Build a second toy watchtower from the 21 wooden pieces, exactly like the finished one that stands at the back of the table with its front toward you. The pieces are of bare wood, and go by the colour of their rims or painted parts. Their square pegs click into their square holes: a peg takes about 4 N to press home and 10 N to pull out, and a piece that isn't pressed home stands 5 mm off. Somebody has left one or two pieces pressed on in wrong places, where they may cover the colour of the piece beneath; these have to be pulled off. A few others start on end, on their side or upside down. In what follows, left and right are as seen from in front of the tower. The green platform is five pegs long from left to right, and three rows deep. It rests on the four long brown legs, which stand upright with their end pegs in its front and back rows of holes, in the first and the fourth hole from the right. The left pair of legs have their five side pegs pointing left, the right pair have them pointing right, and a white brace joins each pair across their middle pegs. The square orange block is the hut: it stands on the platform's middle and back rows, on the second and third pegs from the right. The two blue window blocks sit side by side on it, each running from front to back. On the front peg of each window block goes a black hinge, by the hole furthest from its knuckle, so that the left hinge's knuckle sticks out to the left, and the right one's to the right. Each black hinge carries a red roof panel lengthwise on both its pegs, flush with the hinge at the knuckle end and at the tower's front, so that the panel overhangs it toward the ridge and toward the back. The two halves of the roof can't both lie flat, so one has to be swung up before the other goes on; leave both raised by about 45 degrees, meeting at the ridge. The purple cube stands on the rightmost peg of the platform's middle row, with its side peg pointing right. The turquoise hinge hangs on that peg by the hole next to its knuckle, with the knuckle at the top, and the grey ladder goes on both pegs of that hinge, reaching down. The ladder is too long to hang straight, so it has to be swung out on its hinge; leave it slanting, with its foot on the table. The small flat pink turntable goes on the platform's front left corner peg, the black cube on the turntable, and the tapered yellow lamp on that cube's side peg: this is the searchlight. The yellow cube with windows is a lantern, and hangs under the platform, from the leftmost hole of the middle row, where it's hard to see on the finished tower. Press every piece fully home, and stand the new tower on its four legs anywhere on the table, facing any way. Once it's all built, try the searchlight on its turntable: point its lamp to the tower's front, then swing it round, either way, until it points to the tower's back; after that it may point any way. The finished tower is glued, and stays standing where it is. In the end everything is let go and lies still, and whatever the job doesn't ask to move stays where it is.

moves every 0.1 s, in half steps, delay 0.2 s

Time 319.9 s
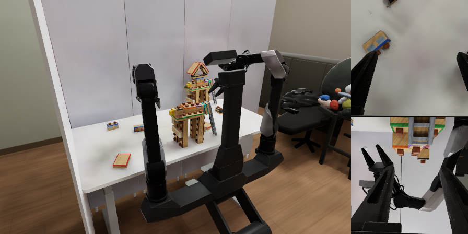C525 R550596525428559463546501411050 L467613528517583554593504464094

L437536515499474498500
L434536518500472500500
L439534514500474500500
L439536514499476498500
L436538516501474497500
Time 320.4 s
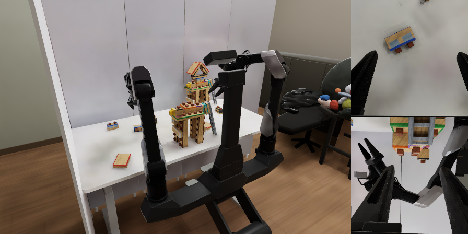C525 R550596525428559463546501411050 L452620533505582558599504486094

L438536517502474499500
L437538515500474500500
L436538518499472498500
L440536516499474498500
L437534519502476499500
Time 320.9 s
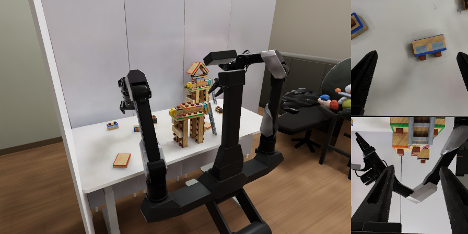C525 R550596525428559463546501411050 L438628537493581558600502509094

L435534520504474499500
L436532518503474501500
L437534515502474499500
L439532519502476499500
L438530517502478499500
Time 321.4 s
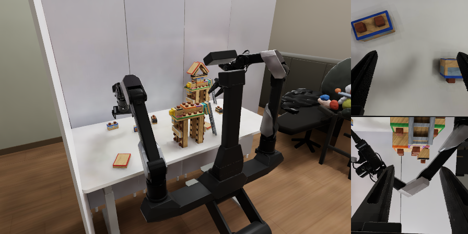C525 R550596525428559463546501411050 L424636541481580556595501530094

L460520512502486499500
L467516509502488499500
L469514508500486500500
L469512508501488502500
L475514507500490500500
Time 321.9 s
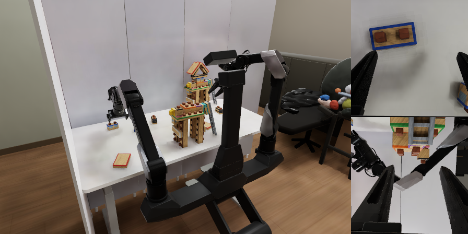C525 R550596525428559463546501411050 L414642545473580554590500544094

L478514503500492500500
L480508503502492499500
L482506502502492499500
L482506502500494500500
L482508504500494500500
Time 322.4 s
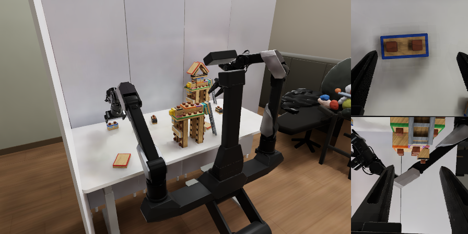C525 R550596525428559463546501411050 L409644546469579552586500551094

L484508501
L491504499
L495500498
L496498499
L496500499
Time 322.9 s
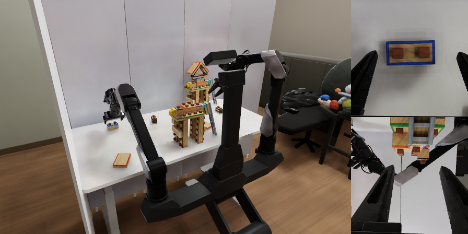C525 R550596525428559463546501411050 L407645547468579552585500553094

hold
hold
hold
hold
hold
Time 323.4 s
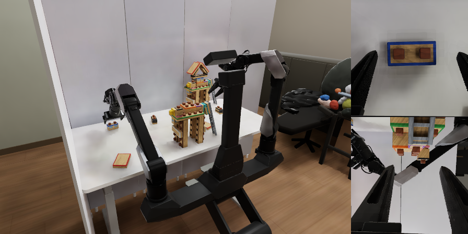C525 R550596525428559463546501411050 L406645547467579552584500554094

hold
L496514501500498500500
L492530503500496500500
L491540505
L493546504
L493534504
L493524504
L494512502501498502460
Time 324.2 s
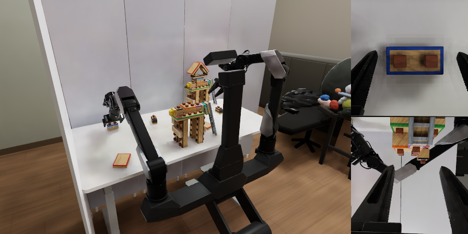C525 R550596525428559463546501411050 L404652548467579551583500555094

L497502503503498501460
L500500500500500500460
L502502499500500500460
L502500499500500500460
L502500499500502500460
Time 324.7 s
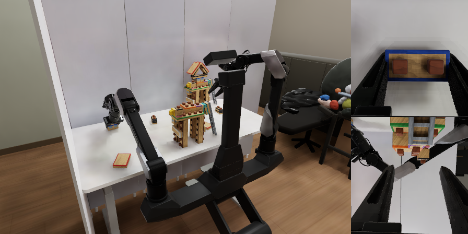C525 R550596525428559463546501411050 L403654549466579551583500556063

L518472496498508501490
L533444493497512499490
L556424489502522499490
L569420491505528502490
L578436486503530501490
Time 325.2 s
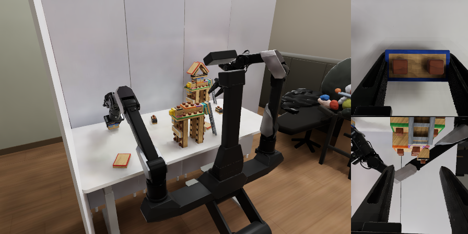C525 R550596525428559463546501411050 L406650546469581550585500552063

L576452487500530500490
L569460485500526500490
L569460485502526499490
L573460484502528499490
L571460484501528502490
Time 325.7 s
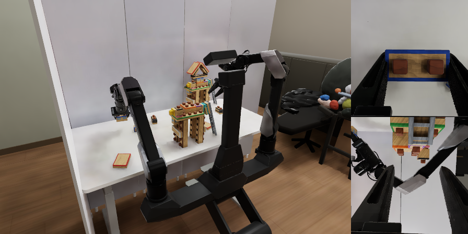C525 R550596525428559463546501411050 L422637543482580558595500531063

L571460484501528502490
L573460484502528499490
L571460484502528499490
L571460484500528500490
L573460484500528500490
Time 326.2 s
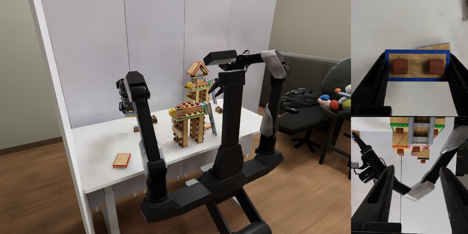C525 R550596525428559463546501411050 L438628539495579561600499508063

L571460484503528501490
L571458486503528501490
L573460484502528499490
L571460484502528499490
L569456485503528501490
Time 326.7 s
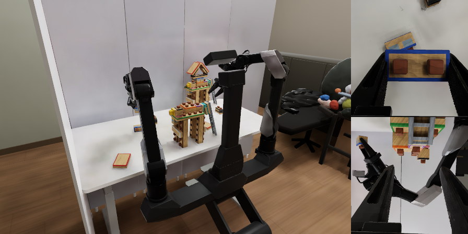C525 R550596525428559463546501411050 L455620534509580559599499486063

L569456487503528501490
L569458487504528501490
L569458487504528501490
L573458484504528501490
L571458486504528501490
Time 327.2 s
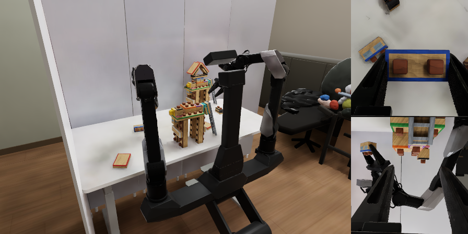C525 R550596525428559463546501411050 L470612530523580555593499464063

L571460484503528501490
L571460486502528499490
L571460486504528499490
L571462486504530501490
L573466484502530499490
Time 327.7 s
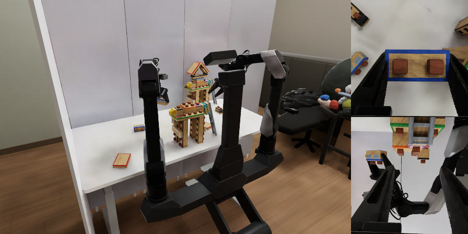C525 R550596525428559463546501411050 L487603526534580549583499444063

L569468487502528499490
L571472484502528499490
L575474483504530499490
L569476485504528499490
L565482486502526499490
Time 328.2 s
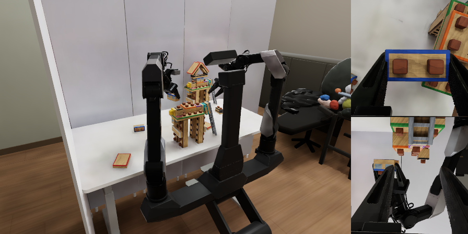C525 R550596525428559463546501411050 L502597521545580540568499427063

L557490489502524499490
L551494489502522499490
L541496490502516499490
L533498493502514499490
L527502493502512499490
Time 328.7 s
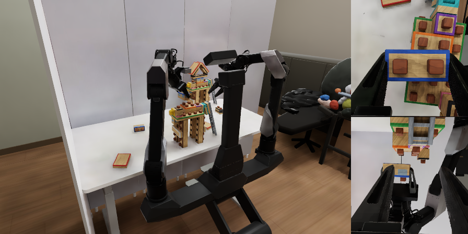C525 R550596525428559463546501411050 L515594518552579532553499415063

L523504494502510499490
L521504495502508499490
L520504495502508499490
L519504494502508499490
L519504494502508499490
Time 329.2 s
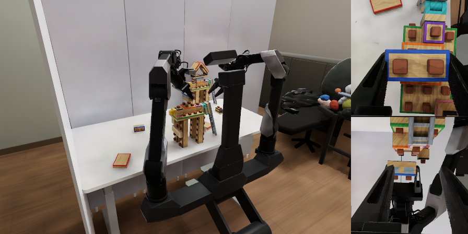C525 R550596525428559463546501411050 L520596517554579528547499412063

L515500495502506499490
L509498497
L506496498
L504496499
L506496498
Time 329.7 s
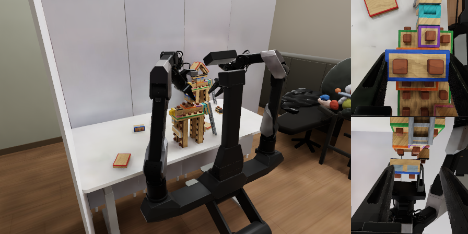C525 R550596525428559463546501411050 L522597516555579526544499410063

L506498498
L504498499
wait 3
L502506499
L504512499
L505514496501498502490
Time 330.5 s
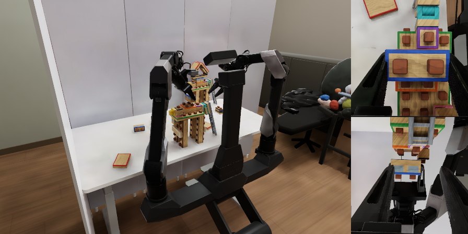C525 R550596525428559463546501411050 L523597516555579526544499410063

L502508495
L501502496
L498506501
L498512501
L498514501
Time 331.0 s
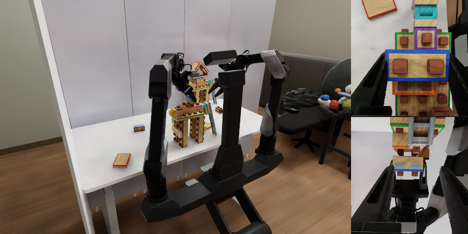C525 R550596525428559463546501411050 L524598515555579527543501410063

L496510499
L496508501
L496506501
L498504501
L498504501
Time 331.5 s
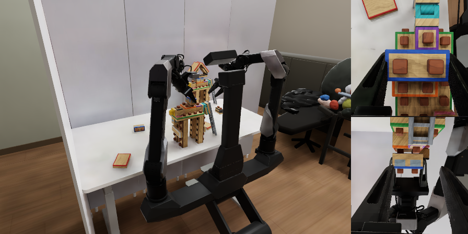C525 R550596525428559463546501411050 L524600515555579528544501410063

L496502501
L496502501
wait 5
L497514499496500501490
L495526498493500504490
L494532496491498505490
L494534494489498506490
L491544492486498507490
L488554489482498510490
L487560487480498511490
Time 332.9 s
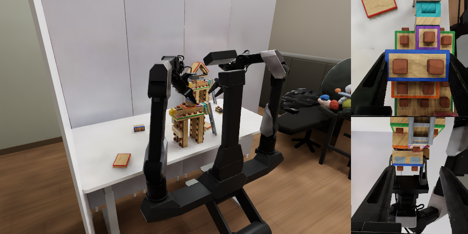C525 R550596525428559463546501411050 L524601515555579527544501410063

L487560486479498512490
L487558486479498512490
L487558486479498512490
L490540491486500507490
L494524496491500505490
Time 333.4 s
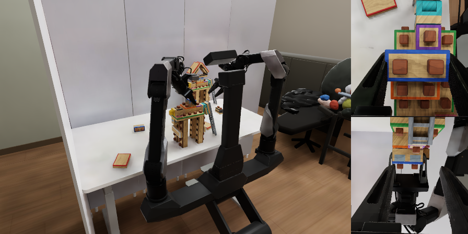C525 R550596525428559463546501411050 L524602515555579527544500410063

L499508498496500501490
L502494499504502499490
L502494499
L500494500
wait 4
L503502501
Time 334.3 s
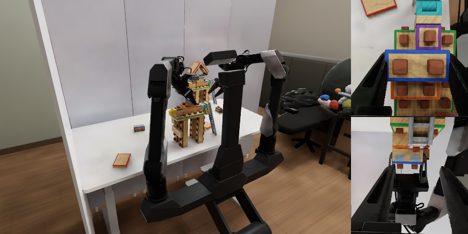C525 R550596525428559463546501411050 L524602515555579527544500410063

L504506501499500498490
L504506501499500498521
L503504501500500500521
L502502499500500500518
hold
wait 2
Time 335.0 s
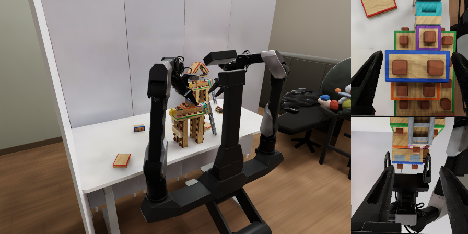C525 R550596525428559463546501411050 L524602515555579527544500410082

hold
hold
hold
L485474494
L471448489
L459438497504492499508
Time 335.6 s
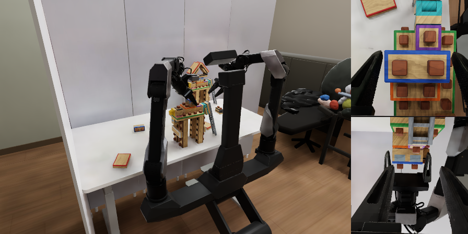C525 R550596525428559463546501411050 L524602515555579526544499410082

L451448506506484498508
L441476514506476498510
L435496520508468497506
L431520519508464497500
L432530517506464498500
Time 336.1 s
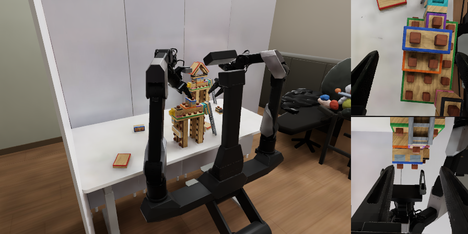C525 R550596525428559463546501411050 L514593516553578534554501416093

L452528508502476499500
L455532511502478499500
L449540517506472498500
L451538512504474499500
L451540510501474497500
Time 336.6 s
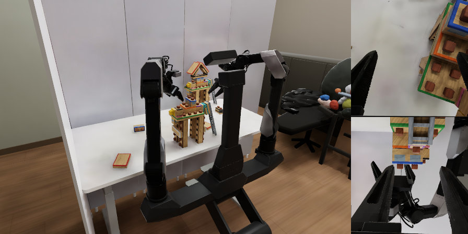C525 R550596525428559463546501411050 L501599521544575550573504431095

L446542516503472497500
L451540512504476499500
L451542510504474499500
L446544516506470498500
L451542512502476499500
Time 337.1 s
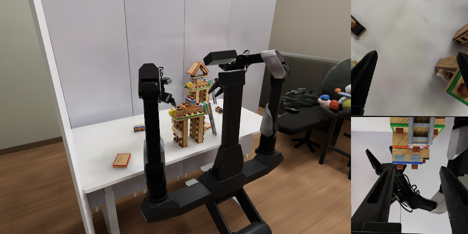C525 R550596525428559463546501411050 L490609525533572561586504449095

L453544512502476499500
L446546516506472498500
L451548512503474497500
L451552512501474497500
L448550516503472497500
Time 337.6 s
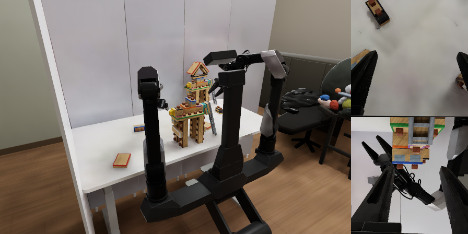C525 R550596525428559463546501411050 L478618529519568571595505470095

L451548512501476497500
L451550512501474497500
L446552516504472499500
L451550512502476499500
L451552512501474497500
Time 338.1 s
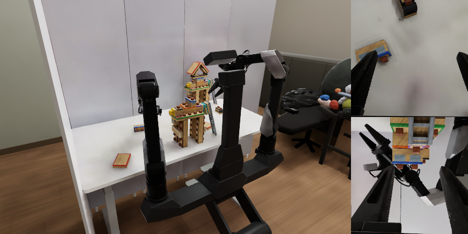C525 R550596525428559463546501411050 L466628533504564577600503492095

L452548514503474497500
L454548514501476497500
L472534505499486498500
L477524506502488499500
L475522507502486499500
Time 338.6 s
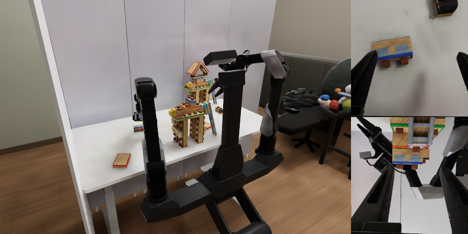C525 R550596525428559463546501411050 L456639537490563577599501512095

L475522507502488499500
L480524503499490498500
L482518502500490500500
L484514503500492500500
L486514503500494500500
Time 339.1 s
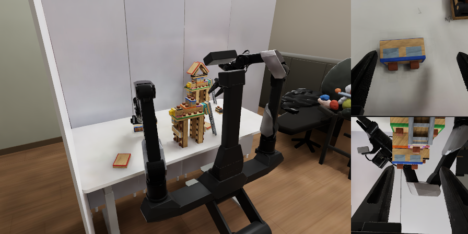C525 R550596525428559463546501411050 L451643538483561577598501521095

L484512503500494500500
L484512503502492499500
L488508502502494499500
L492506501
L495504498
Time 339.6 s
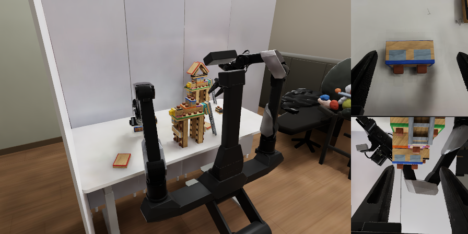C525 R550596525428559463546501411050 L449646539479560577597500526095

L496502499
L496500499
L496500499
hold
hold
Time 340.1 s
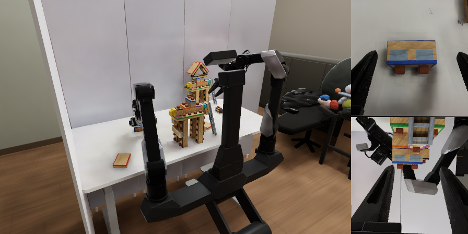C525 R550596525428559463546501411050 L448646539479560577596500527095

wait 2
L495514504
L492528509
L492536513
L495536516
L495524516
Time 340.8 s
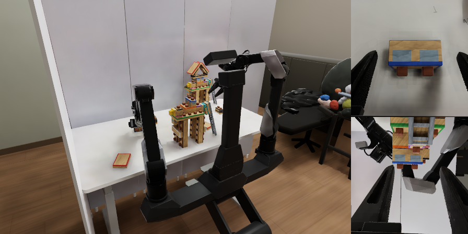C525 R550596525428559463546501411050 L447650540478561576596500527095

L494516513
L496506508502500499460
L498498505502500499460
L501496504503500501460
L501496504503500501460
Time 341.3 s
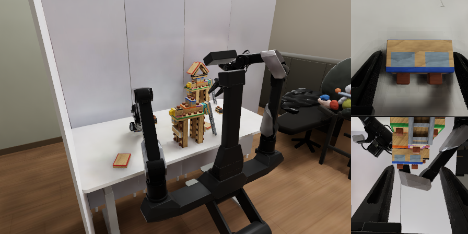C525 R550596525428559463546501411050 L446655542478561576596500528073

L501496504500500500460
L503496503500500500460
L501496504
L509470495499498496490
L515442489497494492490
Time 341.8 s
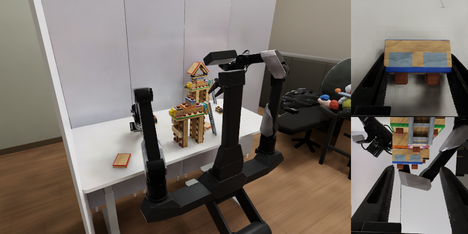C525 R550596525428559463546501411050 L446655542478561576596500528063

L525426479495490487490
L533424478496486482490
L541438467492482477490
L545442464490482476490
L547442463490482476490
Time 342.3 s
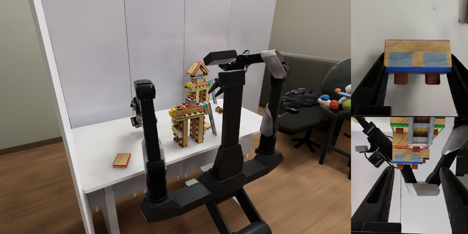C525 R550596525428559463546501411050 L450644537478568570592490539063

L547442463491480474490
L547444465491480474490
L547446463489480474490
L546446467489480474490
L546446467489480474490
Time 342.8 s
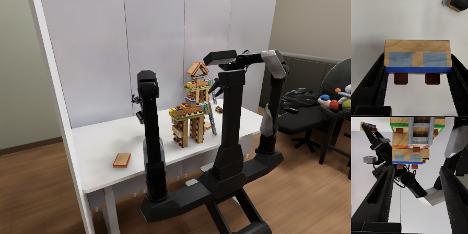C525 R550596525428559463546501411050 L460633527483580558578474558063

L547448471489480474490
L547450471491480474490
L547452476491480474490
L547454476489480474490
L547454478489480474490
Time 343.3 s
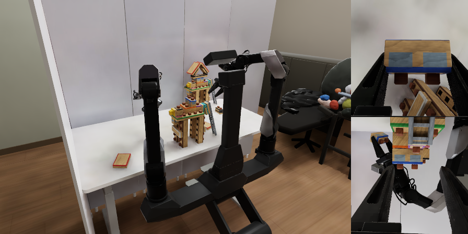C525 R550596525428559463546501411050 L471622518492588546556466575063

L548458479490480472490
L547462482490480472490
L545464484488482472490
L546464486488482472490
L545464489489480474490
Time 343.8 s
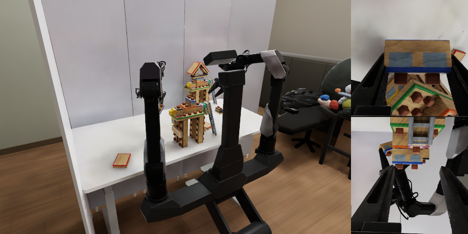C525 R550596525428559463546501411050 L481612512506593537530462588063

L545466491489480474490
L546466493488480472490
L545470495488480472490
L546470497488480472490
L546472499488480472490
